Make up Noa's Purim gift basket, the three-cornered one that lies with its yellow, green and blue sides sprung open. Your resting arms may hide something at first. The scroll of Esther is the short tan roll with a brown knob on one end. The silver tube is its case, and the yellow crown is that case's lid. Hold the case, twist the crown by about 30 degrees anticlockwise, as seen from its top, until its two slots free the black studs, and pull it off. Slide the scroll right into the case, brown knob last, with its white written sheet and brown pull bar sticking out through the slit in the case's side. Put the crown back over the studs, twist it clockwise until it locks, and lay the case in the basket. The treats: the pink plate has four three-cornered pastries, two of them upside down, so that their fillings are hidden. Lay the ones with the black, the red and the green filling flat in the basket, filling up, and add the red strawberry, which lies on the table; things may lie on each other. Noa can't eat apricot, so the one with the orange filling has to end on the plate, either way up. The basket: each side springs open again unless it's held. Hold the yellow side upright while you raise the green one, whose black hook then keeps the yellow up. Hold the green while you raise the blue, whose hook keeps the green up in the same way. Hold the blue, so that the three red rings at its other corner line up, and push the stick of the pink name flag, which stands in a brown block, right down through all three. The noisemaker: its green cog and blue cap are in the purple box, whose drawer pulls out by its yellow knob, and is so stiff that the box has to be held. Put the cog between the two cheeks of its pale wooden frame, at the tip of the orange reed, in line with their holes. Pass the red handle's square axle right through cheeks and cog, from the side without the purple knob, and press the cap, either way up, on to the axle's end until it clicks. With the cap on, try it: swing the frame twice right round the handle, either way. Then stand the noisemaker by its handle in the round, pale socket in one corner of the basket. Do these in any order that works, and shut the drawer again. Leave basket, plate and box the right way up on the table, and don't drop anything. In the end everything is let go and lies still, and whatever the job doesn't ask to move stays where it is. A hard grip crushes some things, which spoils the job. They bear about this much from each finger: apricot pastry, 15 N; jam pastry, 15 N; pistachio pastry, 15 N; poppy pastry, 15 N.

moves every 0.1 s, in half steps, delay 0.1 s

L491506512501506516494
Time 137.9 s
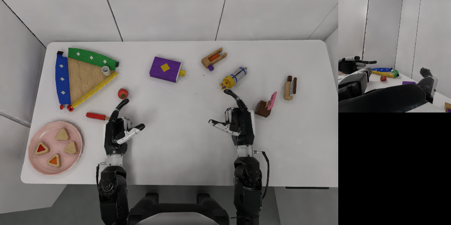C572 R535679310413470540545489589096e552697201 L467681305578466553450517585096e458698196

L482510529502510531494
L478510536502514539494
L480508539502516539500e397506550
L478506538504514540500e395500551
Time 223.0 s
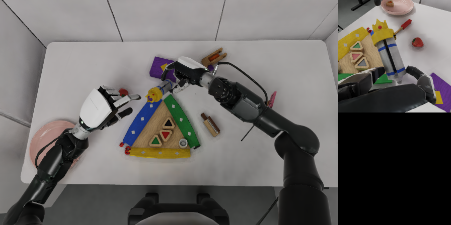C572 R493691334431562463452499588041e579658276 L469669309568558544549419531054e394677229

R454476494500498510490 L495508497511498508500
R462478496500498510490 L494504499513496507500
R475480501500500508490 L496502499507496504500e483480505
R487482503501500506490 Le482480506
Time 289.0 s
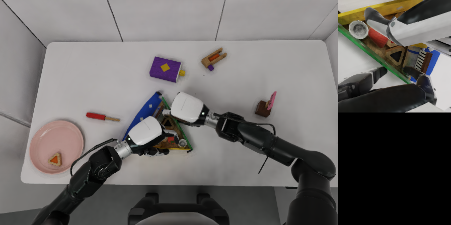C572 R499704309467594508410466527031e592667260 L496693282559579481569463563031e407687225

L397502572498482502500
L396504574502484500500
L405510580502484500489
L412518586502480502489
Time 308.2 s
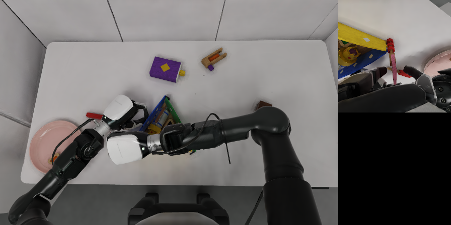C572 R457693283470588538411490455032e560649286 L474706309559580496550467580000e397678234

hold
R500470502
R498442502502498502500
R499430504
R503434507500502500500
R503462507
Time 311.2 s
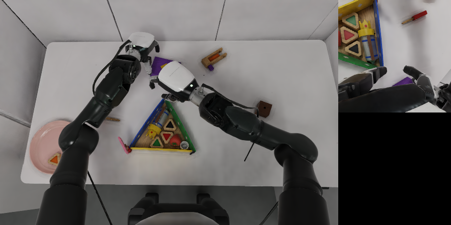C572 R488683326455589503430463560032e581664271 L482696363516599494529501596085e435658280

R528528543479532514500 L515554497500500500505
R528528543479532514500e466548468 L506530493
R528530543479532514500e458550467 L502506498
R526528540476534515500 L504498503
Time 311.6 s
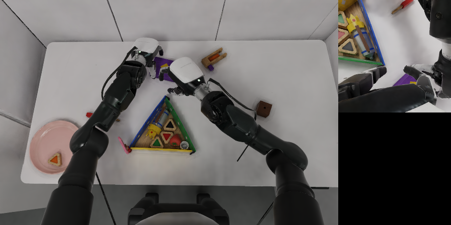C572 R493688334448585501447467579033e576671266 L484704363516599494528501596089e441662279

R528530541479534514500 L502498500e515512495
R526526542478534518500 Le518514494
R524528540476534517500 L509500498
R526530540476534517500e407532474 L505504497
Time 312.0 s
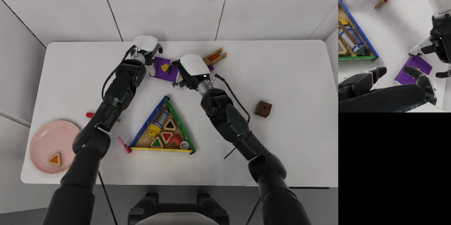C572 R499693342441581502469475592033e565679261 L484703364516599496528500596089e442663278

R520524539477532520500 L500500500
R518520539477530520500
R519518537481528514500e422498500 Le516512493
R517516534483526515500e425492505 Le518512494
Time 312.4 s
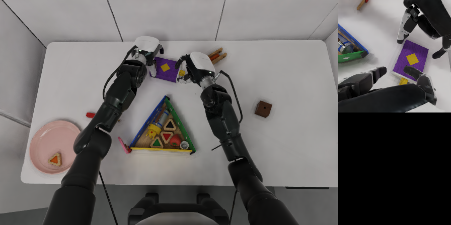C572 R504698350435576504491487599033e550682258 L484703364515599496529500596089e443663278

R509516526485522515500 L505504497
R505520524487518512500 L500504498
R504522519492514507500 L496500501
R505524515495510505500 L496498501
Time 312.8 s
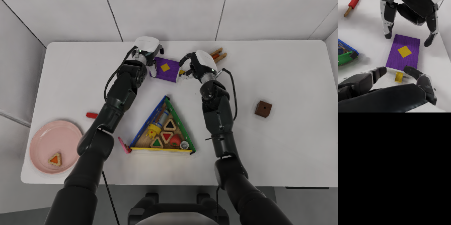C572 R506701355430571506505497600033e540681259 L485703363516599495529500596089e444665277

R504520511495506505500e469492502
R504516511497506505500e467492501 Le515508495
R495506505499504506500 Le515508495
R494504501 L507500497
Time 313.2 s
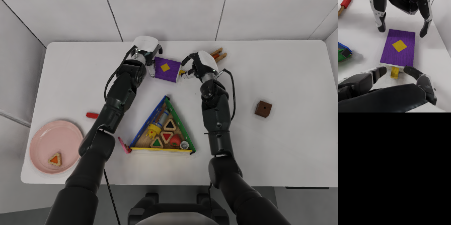C572 R508705357428569508510500599033e536679260 L484703364515599496529500596089e445665277

hold
hold
hold
hold
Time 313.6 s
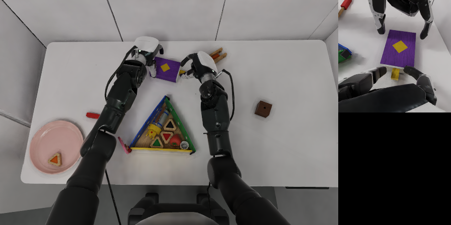C572 R507706357428569508511500599033e536679260 L484703363516599495529500596089e446666276

hold
hold
L502512500
L502520500498500500500
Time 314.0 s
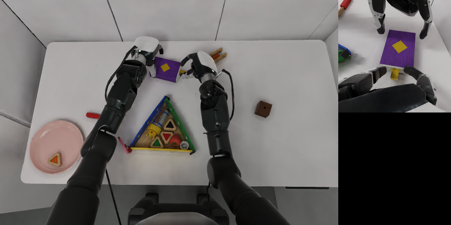C572 R507705357428569508511500599033e536679260 L484703363516599495529500596089e446666276

L502524498
L500516500
L502512502
L502512502
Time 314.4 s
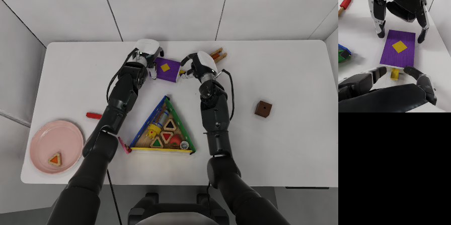C572 R507705357428569508511500599033e536679260 L484707363516599494529501596089e447666276

L502514500
L502514502
L502512502e513508495
L500506500500500498460e511506494
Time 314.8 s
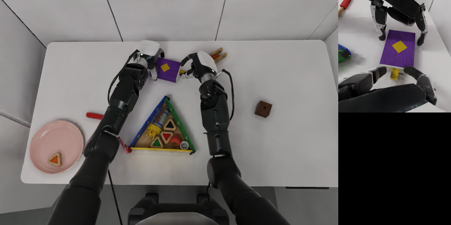C572 R507705357428569508511500599033e536679260 L484709363515599494529501596089e448666276

L504502499501500494460
L500502498500500498460
L500502498500500500460
L500502500500500500460
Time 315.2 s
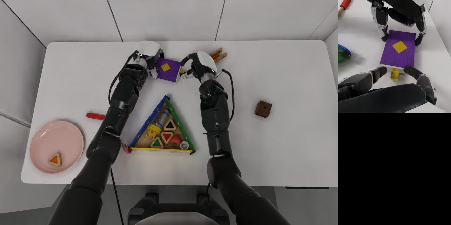C572 R507705357428569508511500599033e536679260 L485710364516599495529500596075e449667275

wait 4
R504510501498500500500
R506520499
R507522497498502502500
R509520498
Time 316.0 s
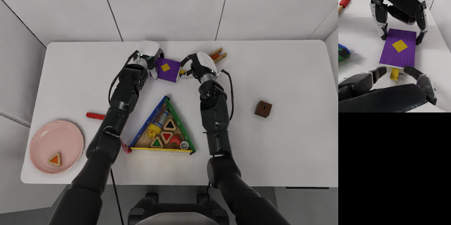C572 R507707357428569508510500599033e535679260 L485710364516599495529500596075e449667275

R507518497
R507524495e486498497
R505528495e484498497
R501528494
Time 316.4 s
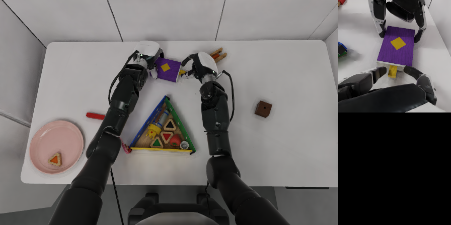C572 R509709358429570509511498599033e535679260 L485710364516599495529500596075e449667275

R496516497
R498508500500500500464
R500504500500500500464
R500502500500500500489
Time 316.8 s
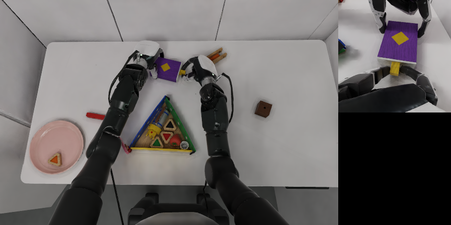C572 R508712357428569508511500599016e534679259 L485710364517598495529500596076e449667275

R500502500500500500489
R500502500500500500489
R500502498
R500500498
R500500500
R500500500
R520498494
R537498487
R550498484
R552498484
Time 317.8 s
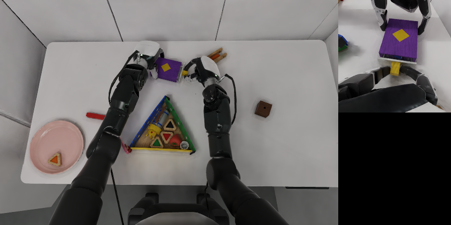C572 R512712356428569508512500599016e536680258 L485710364517598495529500596076e449667275

R554498485
R554498487
R537498491
R532498492
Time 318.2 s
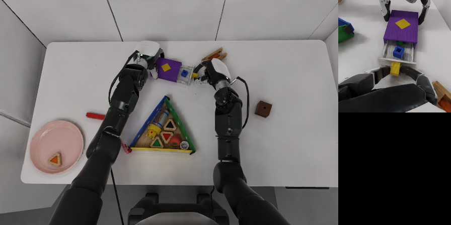C572 R521712353428569508511500599016e540683256 L485710364517598495529500596076e449667275

R533500491e506506493
R535498491e506506493
R522498494
R517498495
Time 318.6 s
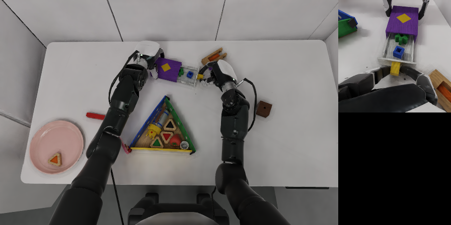C572 R526712352428569508511500599016e542684255 L485710363517598495529500596076e449667275

R520498494
R522498494
R522498494
R520498494 Le511504496
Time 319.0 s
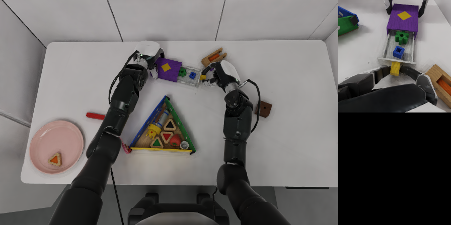C572 R529712351428569508511500599016e543685254 L485710363517598495529500596076e450667275

R522498494 Le511504496
R515498495
R509500496500500500529 L500502498498498500526
R504498499500500500529 L500500500500498500526
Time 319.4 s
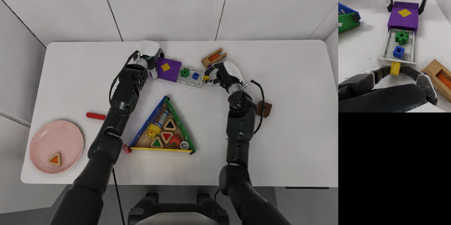C572 R531712350428569508512500599017e545685253 L485710364516599495529500596076e450668275

R502498498500498500518 L500500500500500500517
R502500498500500500506 L500500500500500500505
hold
hold
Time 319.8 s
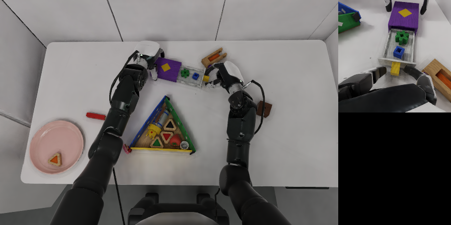C572 R531712350428569508511500599034e545685253 L485710364517598495529500596089e451668275

hold
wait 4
R502456509504500499500 L502450509506500499500
R503412517509498496500 L503400517512502501500
R513416527507494485500 L536410505511508504500
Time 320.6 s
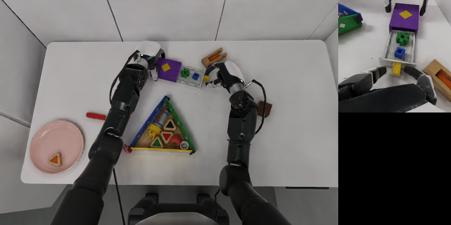C572 R532709350428569508511500599034e546685254 L486707363517598494530500595089e451668275

R524442534503488478500 L562440488506514509500
R533462540501486476500 L591472476504520511496
R537466547504488472500e526460552 L603484475508524512500
R535464548508488473500e518460549 L594490479508522510487
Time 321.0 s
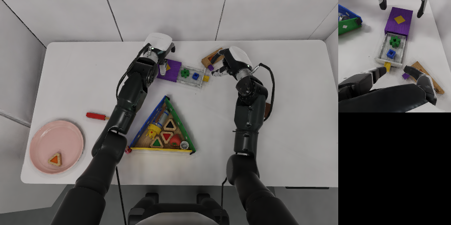C572 R537698356438579505504497600034e550680262 L497697361510599498538498592089e455666276

R525458546508488479500 L583492483506518509488
R524466540506492481500 L566502485504512509478
R529472537504494480500 L556506485503510507482
R522476531504492482500 L548508486501508506479
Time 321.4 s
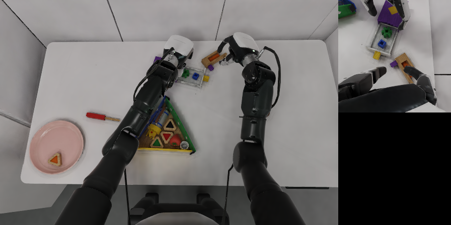C572 R543693364450586505497493600034e554673269 L511697357504600500548498588064e462665276

R519478526505492485500 L543508489501506506486
R516482522505494487500 L537512491501506504487
R512486519502494488500 L530518492501506504491
R506490511501496494500 L518528494499504504493
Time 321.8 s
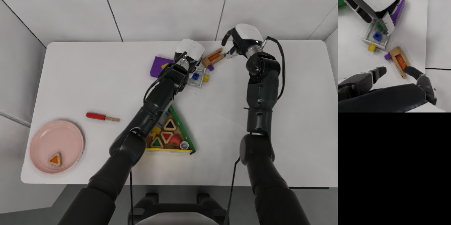C572 R546689368457590504492491599034e558669273 L519700354501600499552500585039e467664275

R503492507 L511532494
R501496504 L509526498
L508520500
L506512499
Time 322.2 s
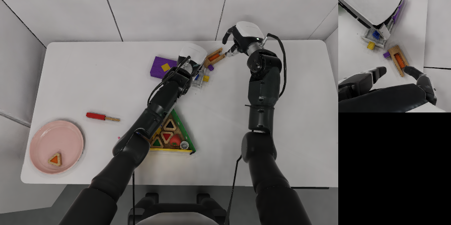C572 R547689369458591504490491599034e558667274 L521705353500600499553501585034e470663274

L504504501
hold
hold
hold
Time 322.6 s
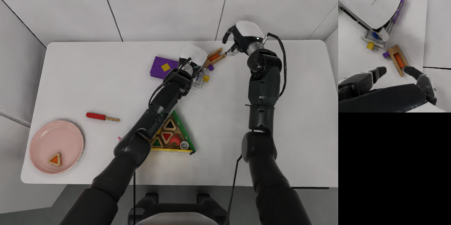C572 R547688369459591504490491599034e559667275 L521707353500600498553502585034e470663274

L502496502
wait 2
L500508502502502500500
L500516502
L496522499
L496520497
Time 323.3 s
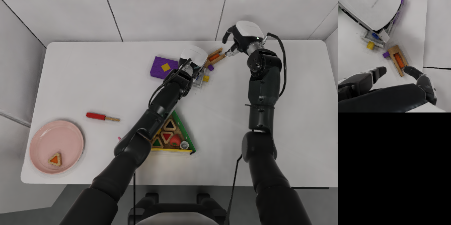C572 R547688369459591504490491599034e559667275 L521708354499600500554500584034e470663274

L498518498
L500518498
L500520498
L498514498
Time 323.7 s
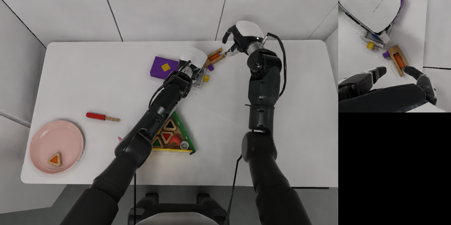C572 R547688369459591504490491599034e559667275 L521711354499600500554500584034e471663274

L498508498500500500469
L500502500500500500469
L500502500500500500487
L498502500500498500487
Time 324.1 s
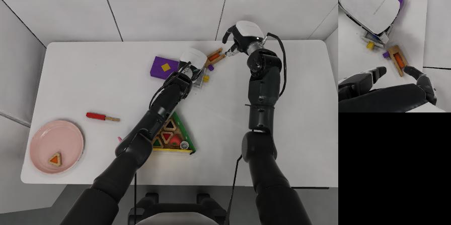C572 R547688369459591504490491599034e559667275 L521712354499600500554500584018e471663274

L500502498500498500487
hold
hold
hold
hold
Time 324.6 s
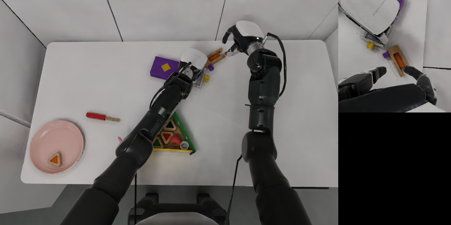C572 R547688369459591504490491599034e559667275 L521712354499600500554500584018e472663274

hold
hold
L501464506504502499490
L501426513509502498490
L492422498507510508490
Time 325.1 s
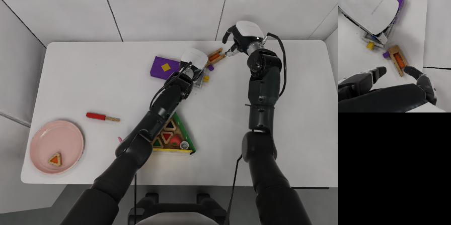C572 R547688369459591504490491599034e559667275 L522709353500600501554500584018e471664274

L481434482504516519490
L481440475507524524490
L487434477512530523490
L487436477513530523490
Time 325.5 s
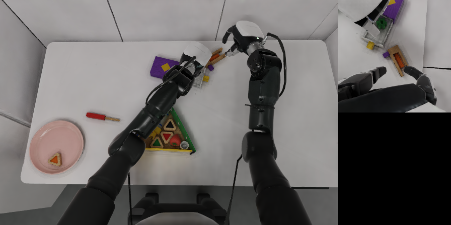C572 R547688369459591504490491599034e559667275 L520696349488599505564504577018e465664275

L485438476511528525490e456476525
L487436475511530525490e457466530
L484432480515530528490
L484432480515530526490
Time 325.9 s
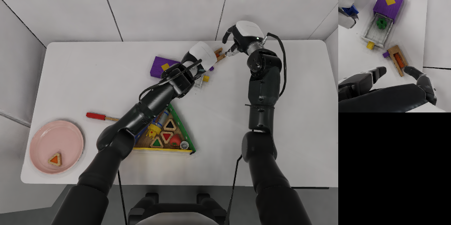C572 R547688369459591504490491599034e559667275 L518686343474595514577512563018e458660279

L486434479515530526490
L484434478515528526490e458436536
L485434476513528525490e455424540
L477430485517528528490
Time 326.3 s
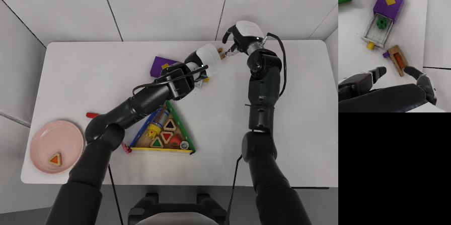C572 R547688369459591504490491599034e559667275 L516676336463589527586521547018e453653284

L479428485517528526490
L486436481513526523490
L488442479512522521490e473416523
L490450481511518517490e471412520
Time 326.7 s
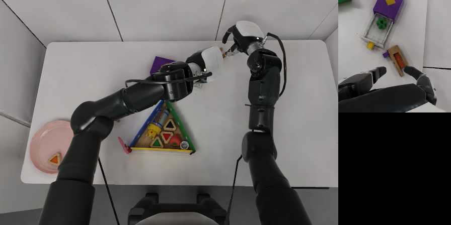C572 R547688369459591504490491599034e559667275 L514665331456580540589532533018e448641289

L486450489513516517490
L488460491510512512490
L491472486508510510490
L493486486505504507490e485448505
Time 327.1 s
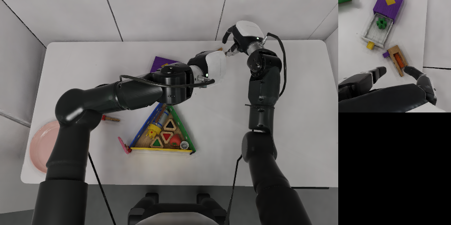C572 R547688369459591504490491599034e559667275 L512658328454574549589538526018e444630291

L495492485e485444505
L493494494504498501490
L495502495502494498490
L502518490497492493490
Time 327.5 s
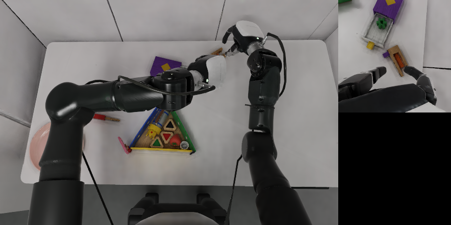C572 R547688369459591504490491599034e559667275 L512657325453573550588539526018e443624292

L506526489496488491490e496490501
L509538488493484486490e496494501
L506538493495484485490
L507544497494478480490
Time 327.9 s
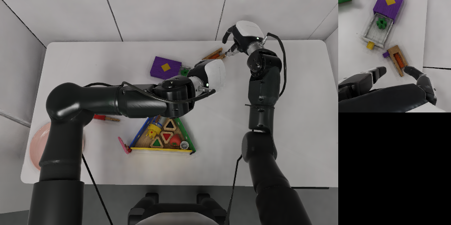C572 R547688369459591504490491599034e559667275 L513663323454578543588533533018e443626292

L511554498490474478490
L512564492487474477490
L512566492487472475490
L509568494487472475490
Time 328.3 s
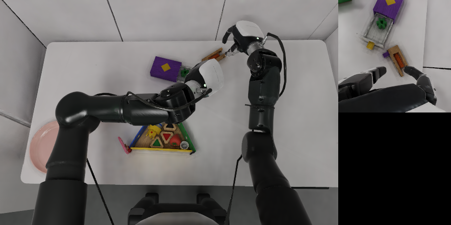C572 R547688369459591504490491599034e559667275 L515672324461586532585521548018e443636290

L512568492487472475490
L512568492487472475490e522612456
L512570490483472474490
L513574486481472474490
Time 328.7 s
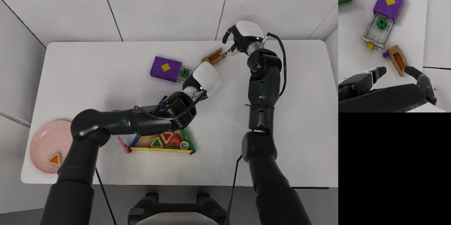C572 R547688369459591504490491599034e559667275 L518682324472593522577509563018e446652284

L511574488483470474490e538610428
L513572486483470474490
L513576484481472474490
L513572486483474474490
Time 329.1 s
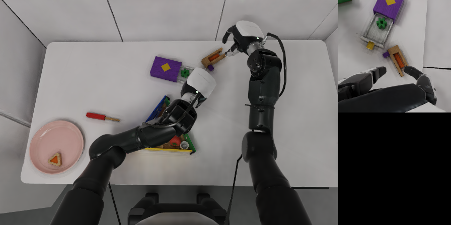C572 R547688369459591504490491599034e559667275 L520694323485598510565502576018e452671272

L511568488485474474490e546568420
L506548489489482485490e538548438
L505544487489492492490
L506540491493496494490
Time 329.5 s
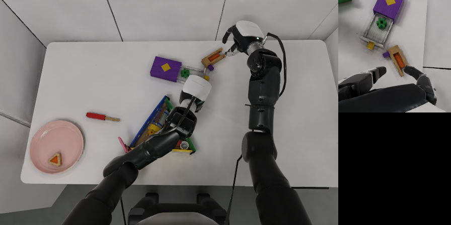C572 R547688369459591504490491599034e559667275 L521704322497600502553500585018e460682259

L500536498496496497490e524522462
L499526496e529520461
L504522493495498495490
L505520495
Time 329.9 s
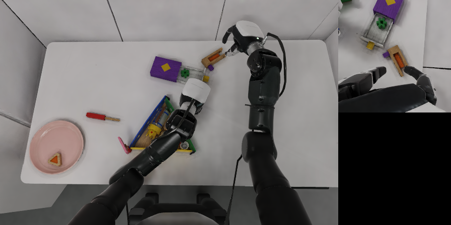C572 R547688369459591504490491599034e559667275 L522709322498600501551500586018e463685254

L503520496498502500490
L503520496e519510475
L503518496e524510472
L506520493
